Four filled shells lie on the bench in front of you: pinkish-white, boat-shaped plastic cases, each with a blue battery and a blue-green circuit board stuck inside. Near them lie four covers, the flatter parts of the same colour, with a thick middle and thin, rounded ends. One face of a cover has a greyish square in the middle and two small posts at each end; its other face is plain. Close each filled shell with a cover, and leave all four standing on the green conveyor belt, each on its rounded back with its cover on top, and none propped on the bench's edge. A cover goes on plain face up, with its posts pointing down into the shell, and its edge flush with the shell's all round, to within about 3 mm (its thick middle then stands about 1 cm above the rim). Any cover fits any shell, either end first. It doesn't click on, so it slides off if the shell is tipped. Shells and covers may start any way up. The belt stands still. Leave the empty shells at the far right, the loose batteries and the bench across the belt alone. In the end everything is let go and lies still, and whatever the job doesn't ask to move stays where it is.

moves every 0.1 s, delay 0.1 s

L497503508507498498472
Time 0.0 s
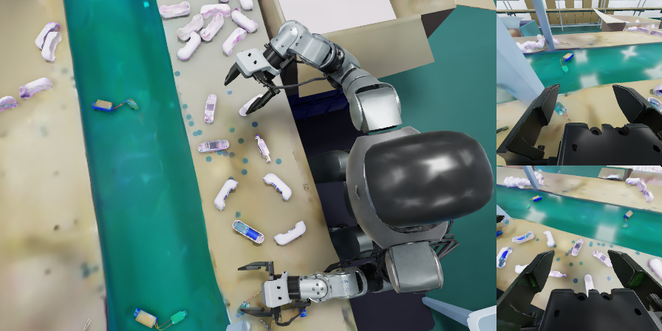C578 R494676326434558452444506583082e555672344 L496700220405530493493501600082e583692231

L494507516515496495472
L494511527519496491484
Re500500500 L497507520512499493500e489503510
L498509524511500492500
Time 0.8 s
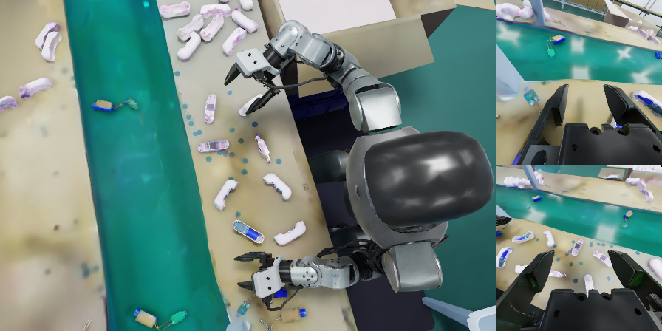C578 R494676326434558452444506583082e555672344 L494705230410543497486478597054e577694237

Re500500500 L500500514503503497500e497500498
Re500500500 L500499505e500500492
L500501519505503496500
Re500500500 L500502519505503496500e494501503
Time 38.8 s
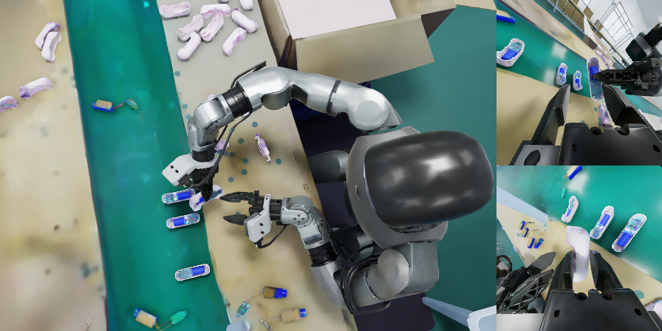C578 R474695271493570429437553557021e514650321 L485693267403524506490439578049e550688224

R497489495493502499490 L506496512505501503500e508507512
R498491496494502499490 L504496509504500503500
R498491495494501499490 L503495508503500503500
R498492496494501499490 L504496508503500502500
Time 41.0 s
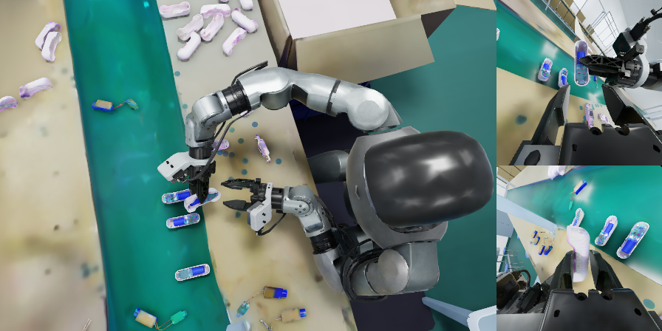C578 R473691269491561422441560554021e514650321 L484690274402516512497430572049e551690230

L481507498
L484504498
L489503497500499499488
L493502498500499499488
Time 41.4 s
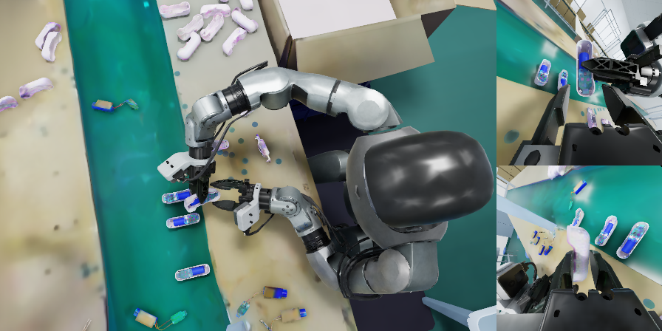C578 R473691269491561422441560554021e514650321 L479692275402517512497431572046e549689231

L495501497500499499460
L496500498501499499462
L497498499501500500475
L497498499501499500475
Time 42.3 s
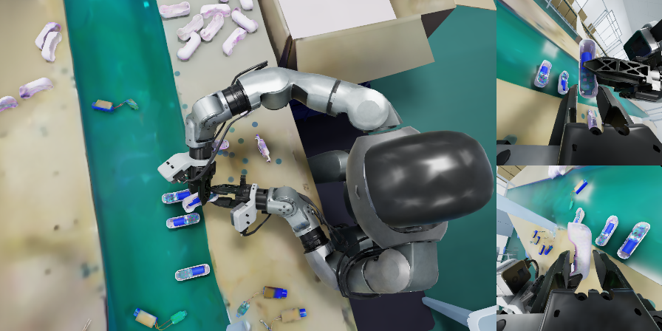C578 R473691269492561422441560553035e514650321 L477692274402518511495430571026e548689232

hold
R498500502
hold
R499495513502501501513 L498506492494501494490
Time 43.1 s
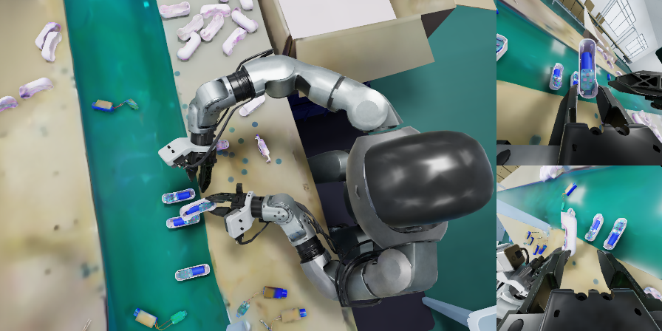C578 R472691279484566427443554562048e517649328 L476696268405531508488442580026e545686226

R493520522513515509500 L496514479485502485490
R494517523513515509500 L496514478486502484490
R496515525514516508500 L496514478486502484490
R498512527514516508500 L496514478486502484490e491489493
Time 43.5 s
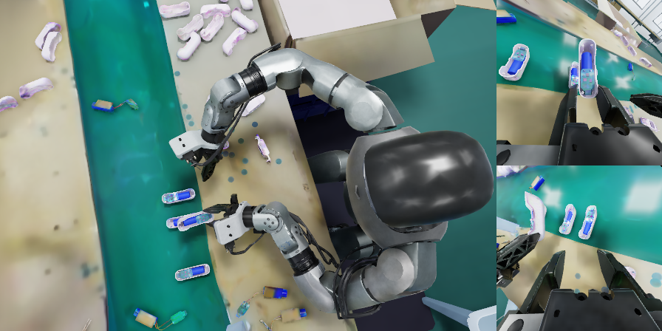C578 R471701288466576445452536580048e522654334 L474701261412548503481460590026e541681221

R500510528514516507500 L496515477485501485490e491490496
R503506528513516506500 L495514476485500486490
R505503525512514504500e514512508 L495510478487500488490
R505502520509511503500e512513505 L496510482490500489490
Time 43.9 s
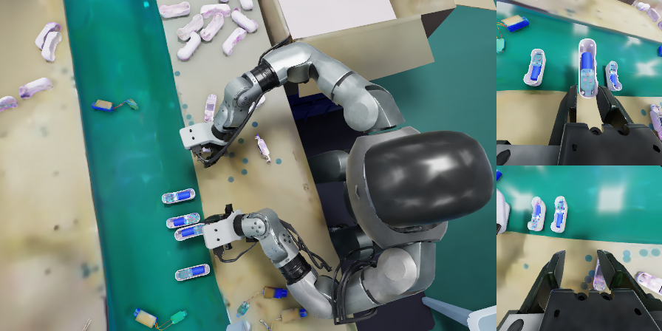C578 R472706299452581468468518593048e527656339 L473705254422562495478480596026e538677219

R504500517508508503500 L497508484492500491490
R502498515507507503500 L497506487494499493490
R504499511505505501500 L498504489495499495490
R503499510504505501500 L498502490496499496490
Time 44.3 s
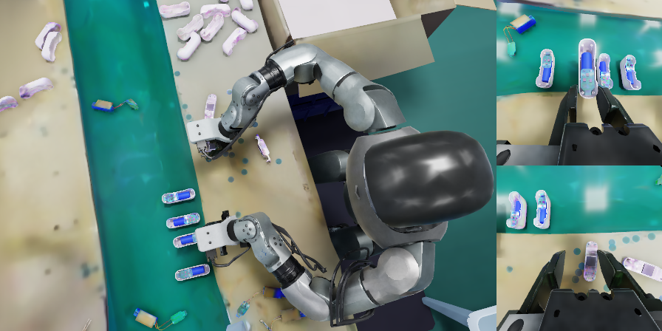C578 R473706305447583480477508597048e530659340 L472708250428569490478491597026e535675219

R504500510504504501500 L498501492497500496490
R504501508504504501500e505509500 L498502492497500497490
R503501508504503501500e505510499 L498502492497500497490e500502503
R502500508504503501500 L498501492496499497490e500502504
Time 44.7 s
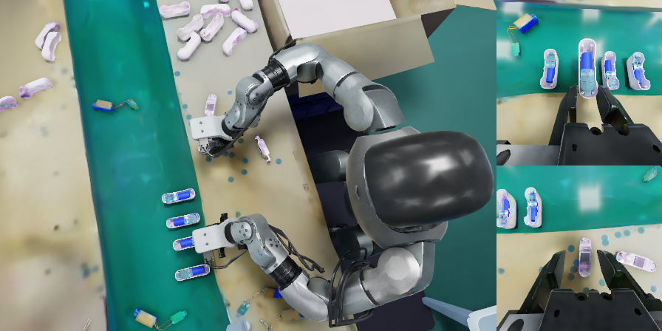C578 R475706308446583487482504598048e532660341 L472709248431572487478496598026e534674219

R501499509504502501500 L496499492497499498490
R501500504 L496498492
R502501502 L497496495
R501502502 L497496496
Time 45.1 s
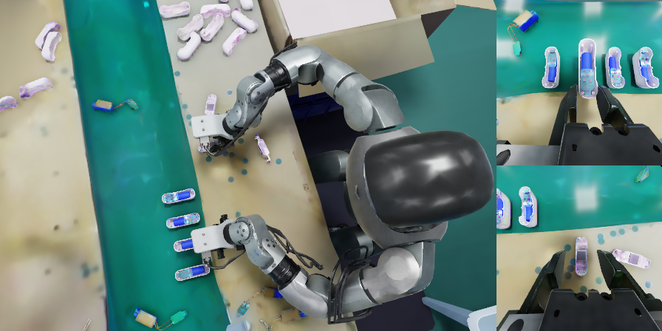C578 R475706309445583490484501599048e532661341 L472711247434573486479499598026e534674220

R501501501 L497496497
R501501501 L498497498
R501502501 L499498498
R501501501
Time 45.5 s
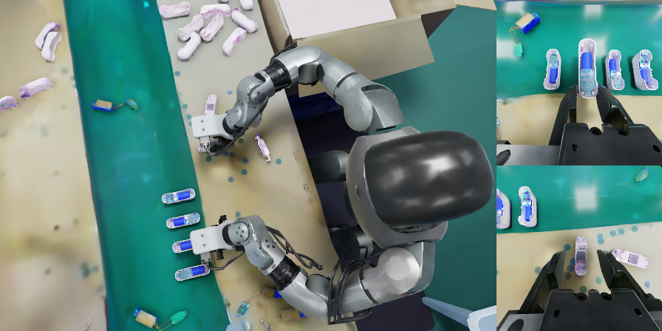C578 R475706310445583490484501599048e532661341 L472710246433573486478499598026e534674220

hold
hold
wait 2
R496512500 L494508499
R492524500 L488516497
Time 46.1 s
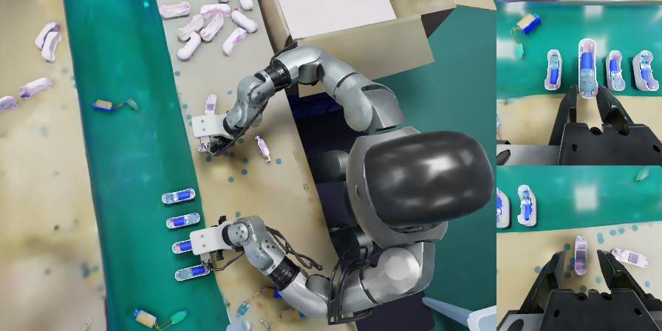C578 R475707310445583490484501599048e532662341 L471710246433573486478499598026e534674220

R491528501 L489521495500500499490
R491524502 L493522495
R492518501 L497518497
R494514501 L499516498
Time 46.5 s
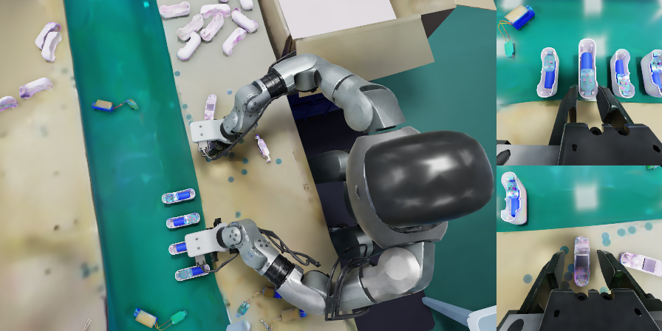C578 R473714309445583490484501599048e532665338 L468715245434574487478498598026e533674222

R496508501501501501489 L500514499
R498504500500500501489 L501513500
R499502499500500500460 L502509499499500499516
R500502500500500500461 L502506499499500499516
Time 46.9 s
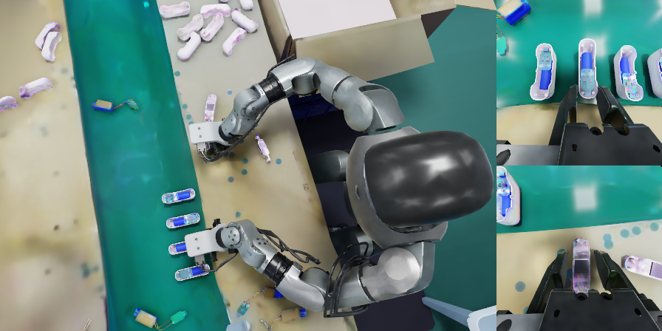C578 R471718309445583491485500599032e531666337 L467719245433573487478498598026e533675224

R500502500500500500476 L502505500499500499513
R501502500500500500476 L503505499
R501502500500500499476 L502504500
L502503500
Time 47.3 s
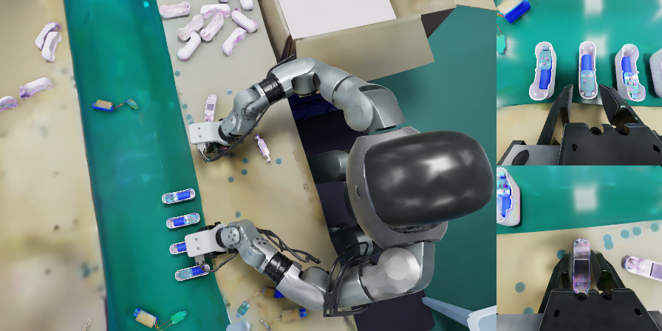C578 R471718309444582491485501599025e531666337 L467719245434574486478498597040e533675224

R501502500 L502503500
L502503500
L501502500
R502493500 L501495500
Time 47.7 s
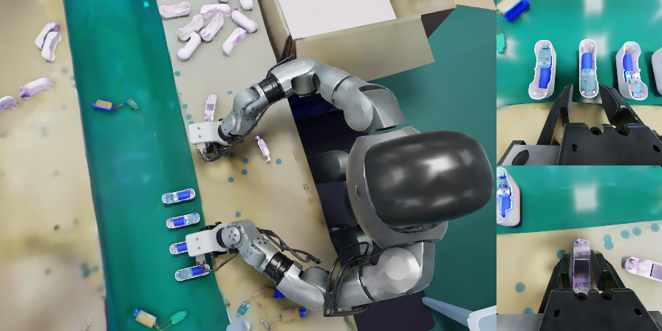C578 R471718309444583491485501599025e531666337 L468720245434574486478499598040e533675224

R502485500 L500489500
R502476493495498499490 L501482501
R500469486489497499490 L500477503
R501473481485496498490 L502474504503500501500
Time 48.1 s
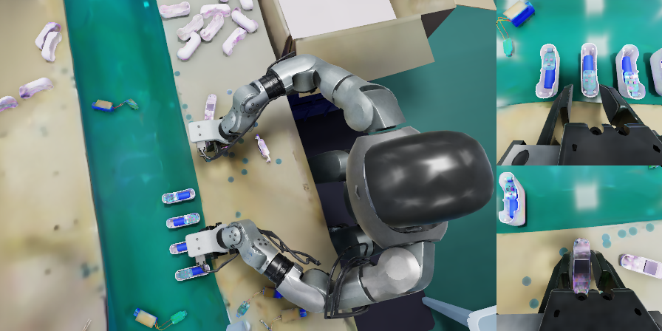C578 R472714309446583489484503599025e531665338 L468717244434574485478501597040e533675223

R502478478482495497490e500499500 L504473505504500502500
R501482477481495498490e500503498 L508475508511500505509
R500483479481496498490 L511479510517500508509
R501485481482496497490 L512483512521500510505e523519489
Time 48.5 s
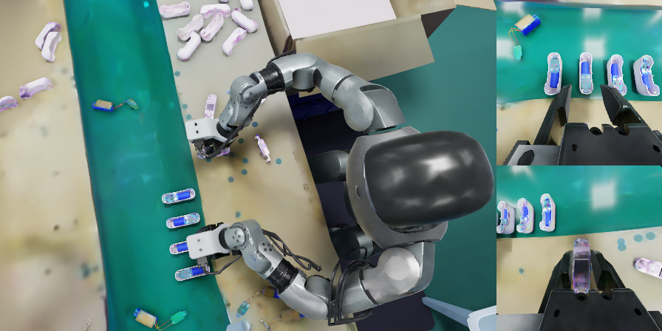C578 R473707302450581469479523595025e531664338 L470710245432572489477494597046e535674219

R502486479481495497490 L510481513522499512500e524519492
R502486478481495497490 L507480510521499513500
R501486477481495497490 L506479508520498514500
R501485477481495497490e497507493 L508482509520499513500
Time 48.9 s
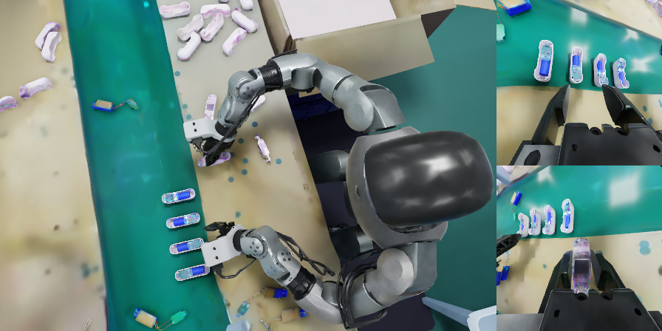C578 R474704295456575451475543587025e530664338 L475707249425565505478468592049e544681216

R501485478481495497490e497508492 L508482509520499513500
R501485480481496498490 L508482508520498513500
R501485482482496498490 L509483508521498513500
R501485480481495498490 L509483508521498513500
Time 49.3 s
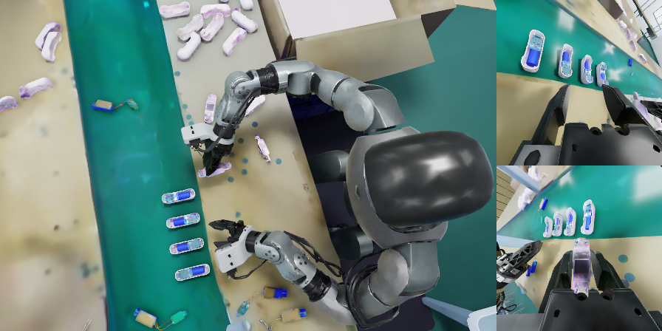C578 R475700288462564433473562574025e529666335 L479703252417552517482444581049e553685215

R501486480482495497490 L510483508520499513500
R502487479482495497490 L510483508520499512500
R502487479482495497490 L510484507520499512500
R502486479482495497490 L511485507520498512500
